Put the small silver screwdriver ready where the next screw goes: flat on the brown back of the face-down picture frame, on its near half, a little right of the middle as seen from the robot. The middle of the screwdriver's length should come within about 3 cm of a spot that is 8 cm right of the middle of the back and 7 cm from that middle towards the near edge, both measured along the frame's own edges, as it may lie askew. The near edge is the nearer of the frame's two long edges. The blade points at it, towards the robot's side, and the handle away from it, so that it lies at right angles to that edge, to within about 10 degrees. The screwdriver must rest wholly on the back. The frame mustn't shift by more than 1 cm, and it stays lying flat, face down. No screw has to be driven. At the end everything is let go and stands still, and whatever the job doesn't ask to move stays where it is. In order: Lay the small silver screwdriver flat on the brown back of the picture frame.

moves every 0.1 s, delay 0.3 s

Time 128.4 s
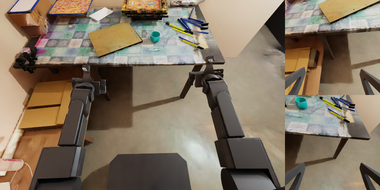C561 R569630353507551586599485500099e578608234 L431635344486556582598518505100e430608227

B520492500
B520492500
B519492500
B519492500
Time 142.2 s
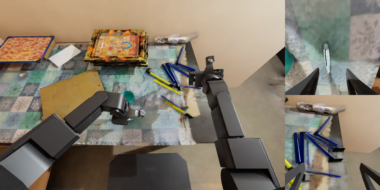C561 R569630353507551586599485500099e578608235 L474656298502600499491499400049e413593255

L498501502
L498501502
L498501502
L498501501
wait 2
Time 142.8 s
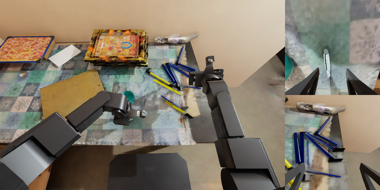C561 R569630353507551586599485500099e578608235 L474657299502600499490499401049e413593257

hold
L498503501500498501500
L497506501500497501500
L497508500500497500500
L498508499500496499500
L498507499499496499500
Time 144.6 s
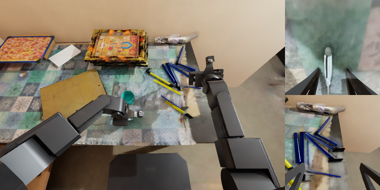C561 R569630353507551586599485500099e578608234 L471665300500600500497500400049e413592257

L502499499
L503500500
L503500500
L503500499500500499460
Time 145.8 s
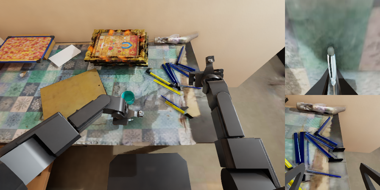C561 R569630353507551586599485500099e578608235 L470665300500600500498500400013e412592257

L491473509502491499490
L482468516503482499490
L474472519502475499490
L473479517501471499490
L471485516500471500490e483492493
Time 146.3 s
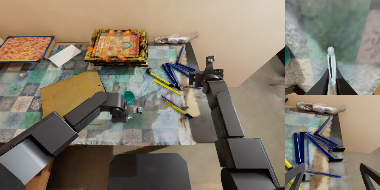C561 R569630353507551586599485500099e578608235 L467656304499600500511500401013e410591256

L470487517501471499490e482489497
L465490518501472502490
L469489521501471500490
L472493521501470499490
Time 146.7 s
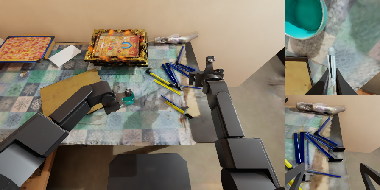C561 R569630353507551586599485500099e578608235 L456651310500600499554499416013e406590252

L471497520500470500490e494494503
L472502517499470499490e494493506
L467503518499472502490
L464502522500469502490
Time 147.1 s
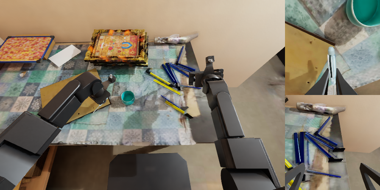C561 R569630353507551586599485500099e578608235 L444646320501600501586499449013e403589251

L468503521500469500490
L477507519500470499490e506499512
L480510519500470499490e508498516
L481511516499475500490
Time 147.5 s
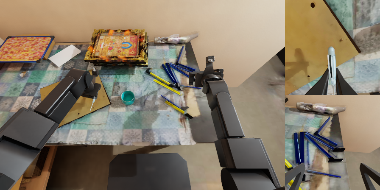C561 R569630353507551586599485500099e578608235 L430647326499600501599501489013e403588254

L486514512499476499490
L493514508499481498490
L496512506499486499490
L498510504500492499490e503497509
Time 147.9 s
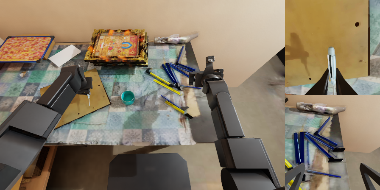C561 R569630353507551586599485500099e578608235 L421651333499600501595501530013e406587258

L501510503e500496508
L498506500
L494502499
L496500500
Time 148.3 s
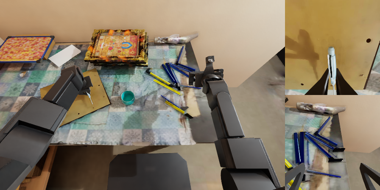C561 R569630353507551586599485500099e578608235 L421655335501600502591498542012e409588260

L496500500
L496500500
L496500500
L496500500
L497500500
L497500500
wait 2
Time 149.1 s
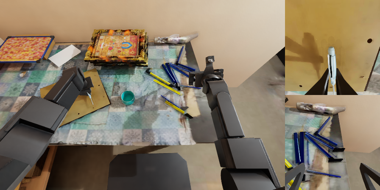C561 R569630353507551586599485500099e578608235 L420655335501600501591499542012e409588261

hold
hold
hold
L501503500
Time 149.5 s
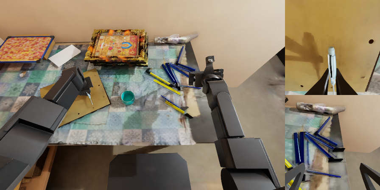C561 R569630353507551586599485500099e578608235 L420655335500600501591499542012e408587261

L501506500
L502509499
L505511499
L507510500
L509508500
L512506501e504499506
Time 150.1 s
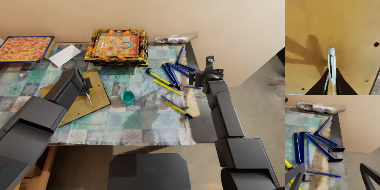C561 R569630353507551586599485500099e578608235 L417658335498600501591501542012e408587261

L513506501e503499506
L508503501
L505502500
L506502499
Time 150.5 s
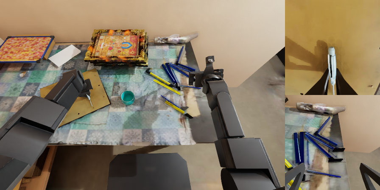C561 R569630353507551586599485500099e578608235 L419660335499600501591500542012e409587262

L506502499
L506502499
L505502499
L504502499
L504502499
L504502500
L504501500
L504501500
L504501500
L504501500
L503501500
L503501500
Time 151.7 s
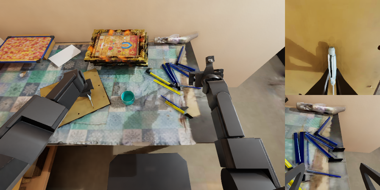C561 R569630353507551586599485500099e578608235 L419660335499600501591500542012e409587263

L503500501
L503500500500500500515
L502500500500500500515
L503499500500500500521
L500497501500500500511
L500490501500500500507
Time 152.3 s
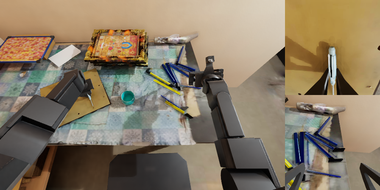C561 R569630353507551586599485500099e578608235 L419660335499600501590500543023e409587263

L498483501
L498467503
L493455503
L486449505504501502500e469477500
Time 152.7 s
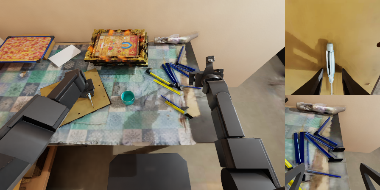C561 R569630353507551586599485500099e578608235 L422658335501600499590500543035e408586263

L484449504504500503500e467472503
L485457506503502504500
L490468508504502502500
L491484503
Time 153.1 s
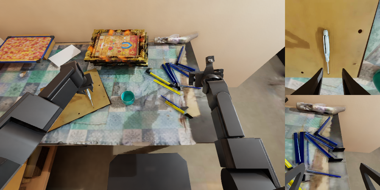C561 R569630353507551586599485500099e578608235 L422644333502600497590500543035e404583263

L488491500e488489500
L486494499501499503500e489490500
L485492501501499503500
L488491503
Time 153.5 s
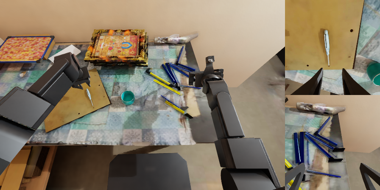C561 R569630353507551586599485500099e578608235 L424638335502600499591499542035e400579264

L488492503
L490494502
L494497501
L498499500
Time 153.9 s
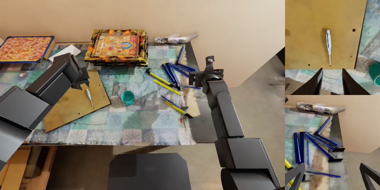C561 R569630353507551586599485500099e578608235 L422637335501600499591500542035e399577264

hold
hold
hold
hold
